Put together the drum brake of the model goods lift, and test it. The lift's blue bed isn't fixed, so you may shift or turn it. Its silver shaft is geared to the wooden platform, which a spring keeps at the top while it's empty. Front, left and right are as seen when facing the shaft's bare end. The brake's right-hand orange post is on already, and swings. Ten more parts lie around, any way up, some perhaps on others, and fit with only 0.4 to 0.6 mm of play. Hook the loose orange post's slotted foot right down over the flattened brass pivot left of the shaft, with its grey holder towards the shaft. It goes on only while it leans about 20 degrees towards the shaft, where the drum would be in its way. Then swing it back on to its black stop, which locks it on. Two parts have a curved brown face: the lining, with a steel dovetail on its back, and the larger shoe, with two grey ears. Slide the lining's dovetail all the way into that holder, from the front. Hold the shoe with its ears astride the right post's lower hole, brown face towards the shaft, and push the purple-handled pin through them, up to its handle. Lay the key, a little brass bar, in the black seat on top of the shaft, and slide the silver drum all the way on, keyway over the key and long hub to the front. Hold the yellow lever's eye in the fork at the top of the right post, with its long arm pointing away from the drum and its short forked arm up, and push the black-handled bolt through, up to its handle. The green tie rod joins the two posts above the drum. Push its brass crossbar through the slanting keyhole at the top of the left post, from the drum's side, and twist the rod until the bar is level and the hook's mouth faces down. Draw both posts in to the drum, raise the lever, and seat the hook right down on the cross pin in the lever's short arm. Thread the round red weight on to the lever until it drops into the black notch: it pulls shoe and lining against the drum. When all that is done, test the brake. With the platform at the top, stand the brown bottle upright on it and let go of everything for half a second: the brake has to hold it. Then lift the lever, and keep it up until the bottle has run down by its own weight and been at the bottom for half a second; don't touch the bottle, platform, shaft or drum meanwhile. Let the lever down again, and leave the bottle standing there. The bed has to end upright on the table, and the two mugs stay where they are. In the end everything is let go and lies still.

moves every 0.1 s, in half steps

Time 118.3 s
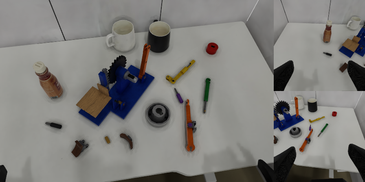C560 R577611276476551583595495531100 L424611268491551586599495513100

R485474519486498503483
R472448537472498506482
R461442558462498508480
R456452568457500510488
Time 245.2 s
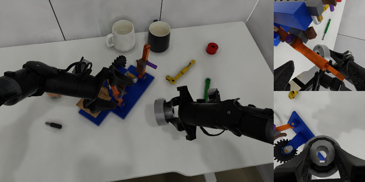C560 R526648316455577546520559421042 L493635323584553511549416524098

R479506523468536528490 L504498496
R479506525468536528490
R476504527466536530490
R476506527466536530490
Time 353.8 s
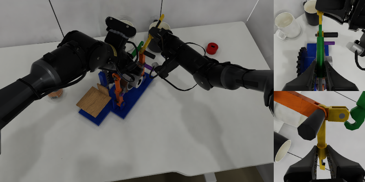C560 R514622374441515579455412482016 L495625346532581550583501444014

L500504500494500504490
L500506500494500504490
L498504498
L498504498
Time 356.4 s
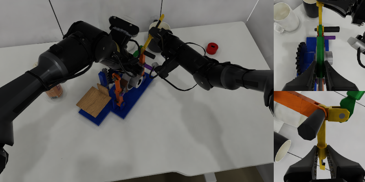C560 R514622374441515579455412482016 L494627345527587541583501444015

L500502498500500500517
L500502498500500500513
hold
hold
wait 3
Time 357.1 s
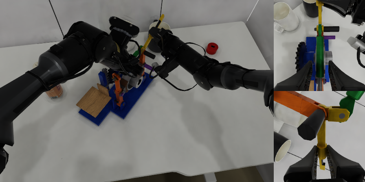C560 R514622374441515579455412482016 L494627344527587541583501444029

hold
hold
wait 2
R502508502490500507490
R504514504481500513490
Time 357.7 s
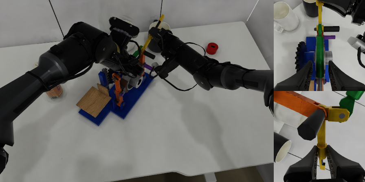C560 R514622374440515579457411484017 L494628344527587541583501444029

R504514504481500513490
R504514506481502513490
R504516506479500513490
R504516506479500513490
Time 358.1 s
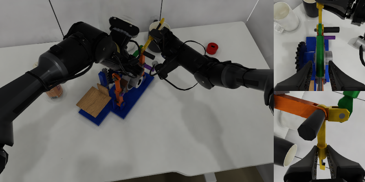C560 R514624375439519577463407494016 L494627344527587541583501444029

R502518506477500515490
R502518506475500517490
R502516506479500515490
R502512504485500509490
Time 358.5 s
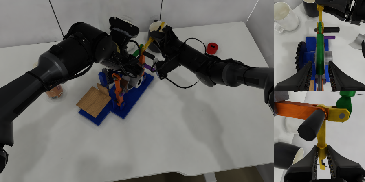C560 R514626375438523575470405505016 L494627344527587541583501444029

R502506504494500504490
R502502504
R502502504
R502502504
R502502504
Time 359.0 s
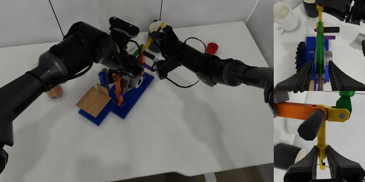C560 R514627375437524574471404507016 L494627344527587541583501444029

hold
hold
hold
R500502502500500500518
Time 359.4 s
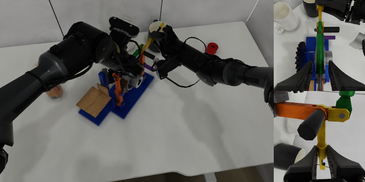C560 R514627375437524574471404507017 L494627344527587541583501444029

R500502502500500500518
R500502502500500500514
R502506500
R502508498
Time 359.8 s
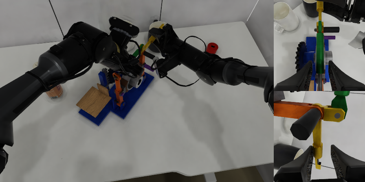C560 R514626376437523574472404506033 L494627344527587541583501444029

R502508498
R502508498
R500506498
R500506498
R500506498
R500506498
R500506498
R500504498
R500504498
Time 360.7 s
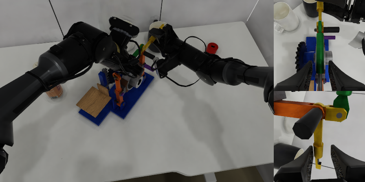C560 R514626376437523574472404506033 L494627344527587541583501444029

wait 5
R519494477 L494484492
R537488454 L489466483
R534484462 L491470483
R540474460503500488508 L487468477
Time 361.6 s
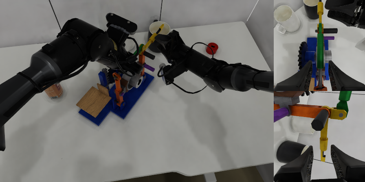C560 R519627370438525574471405508034 L493623343528586542583501444029

R547470454503502478508 L485466473
R556486461500504464512 L487474479
R559506475496506456509 L493486486
R560528495493508452511 L496498494
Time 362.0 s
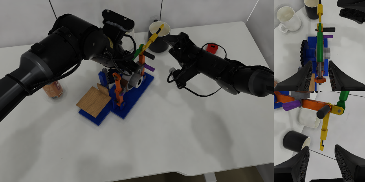C560 R527625365444536575455411508050 L492619341528586542583501444029

R562540507489508451507 L498502496
R563546519489510451509 L498502496
R564540530491510451507
R566538540493510452508
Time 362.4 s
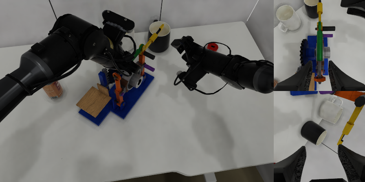C560 R536633367458553574434427515061 L492619340527587542583501444029

R568544544491512451505
R572548546491512449507
R574548546491512451506
R554532533494510466500
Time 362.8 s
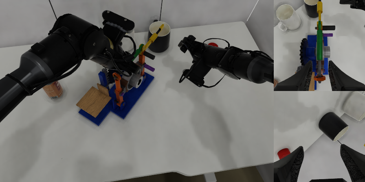C560 R544641373475565572420444522069 L492619340527587541583501444029

R556528535494510466500
R560530539494510462500
R552522535496510468500
R560524535494512468500
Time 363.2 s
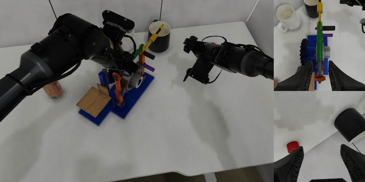C560 R552647378490571570411461526070 L492619340527587541583501444029

R566526540494514466500
R556520533496512470500
R558520531496514470500
R558518531496512470500
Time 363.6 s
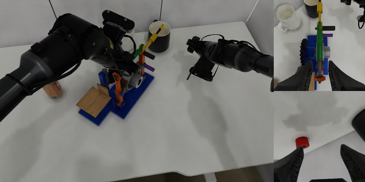C560 R560653383505574567407478531070 L492619340527587541583501444029

R558516531496514470500
R545508521497510478500
R541504516497508480500
R537502518499508482500
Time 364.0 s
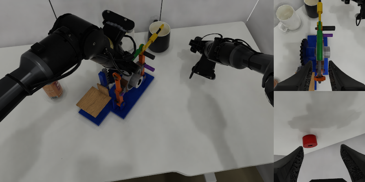C560 R565656386516574565407489535070 L492619340527587541583501444029

R537500518499508482500
R535500514499508482500
R531498512499506484500
R529496514501506486500
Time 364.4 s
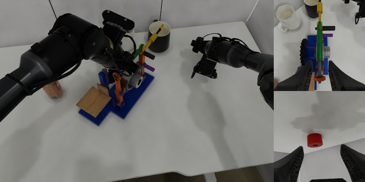C560 R569658388522574564407496537070 L492619340527587541583501444029

R527496514501506486500
R527496514501506486500
R526494509501506488500
R520492507500506492500
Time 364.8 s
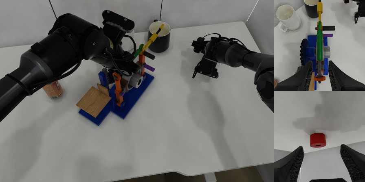C560 R571660389526573563407500538070 L492619340527587541583501444029

R516490507500506494500
R514488505500504496500
R512490503
R512490503
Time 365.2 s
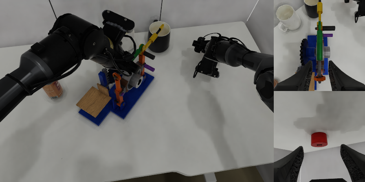C560 R572660390527573563407502538070 L492619340527587541583501444029

R508490502
R506492502
R502496500
hold
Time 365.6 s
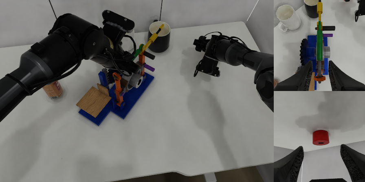C560 R573659390529572563408502540070 L492619340527587541583501444029

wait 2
R507514514502502498500
R511526527
R512530529
R515532525500504498500
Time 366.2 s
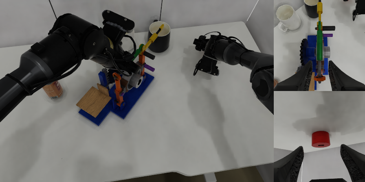C560 R575662393530572563409503541070 L492619340527587541583501444029

R511528521
R509524519
R507520516
R507518514
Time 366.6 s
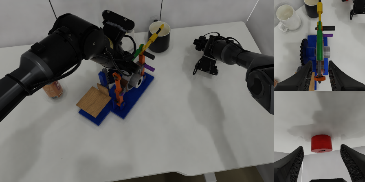C560 R576665396531572563409503542070 L492619340527587541583501444029

R505514510
R503514510
R503514510
R503516512
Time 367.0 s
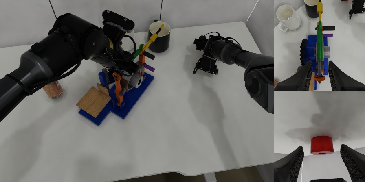C560 R577667398532571563409503542070 L492619340527587541583501444029

R502514508
R500510504
R498508500
R498506500
R498506500
R498506500
R498504500
R498504500
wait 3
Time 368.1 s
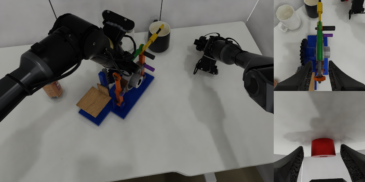C560 R578668399532571562409503542070 L492619340527587541583501444029

hold
hold
R500500500500500500460
R500500500500500500460
R500502500500500500460
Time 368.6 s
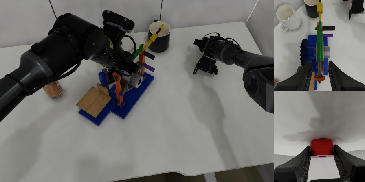C560 R577668399532571563409503542042 L492619340527587541583501444029

R500502500500502498460
R500500500500502498460
R500500500500500498460
R498482500
R498464500
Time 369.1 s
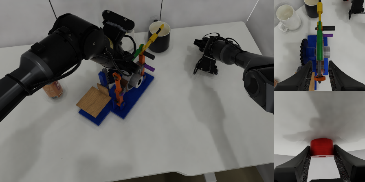C560 R577668399532571562409503542042 L492619340527587541583501444029

R498448498
R500432500
R500434502
R500440508506500500490
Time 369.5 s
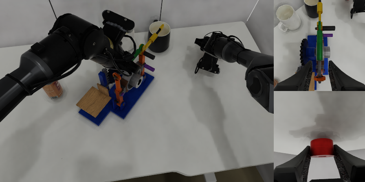C560 R578665397532573560409505542042 L492619340527587541583501444029

R497450510508500500490
R497456510508500500490
R499456512508500500490
R497456512508500500490
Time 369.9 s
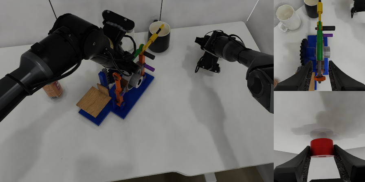C560 R577664397532573561409505542042 L492619340527587541583501444029

R497462510508500500490
R498474506
R498488504
hold
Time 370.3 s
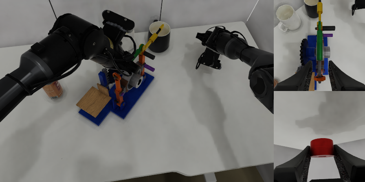C560 R577659398532571562409503542042 L492619340527587541583501444029

hold
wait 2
R499506480495510512490
R496510462493518526490
R491512443488526535490
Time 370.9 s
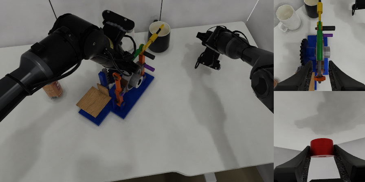C560 R577659396530574560412498547042 L492619340527587541583501444029

R490516435486528539490
R488518433486530541490
R488520433486530541490
R486518435486530541490
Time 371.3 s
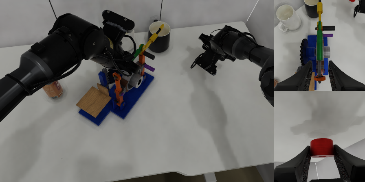C560 R575660387523583550423484561042 L492619340527587541583501444029

R481516437486530541490
R477514439486530541490
R475514441488530541490
R471512442488530541490
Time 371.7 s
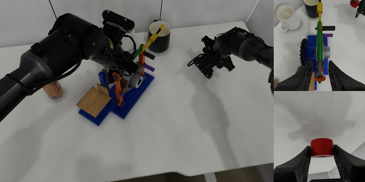C560 R571660378512590542439473574042 L492619340527587541583501444029

R471512444488530541490
R467510450488530541490
R465508452488530541490
R462506454488532541490
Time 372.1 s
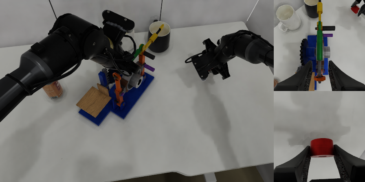C560 R566660371499593536458467584042 L492619340527587541583501444029

R462504456488532541490
R462504460488532541490
R462504464488532541490
R460502470488532541490
